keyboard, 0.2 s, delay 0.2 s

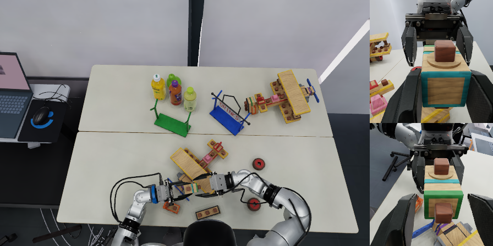R 28 877 179, -96 26 -12, -17 -17 97, 48. L 1 883 175, 98 -10 15, 17 16 -97, 31. Camera 1048, -1 90 44, 100 2 0

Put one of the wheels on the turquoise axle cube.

R> d21 r1 w2 i1 L> x15
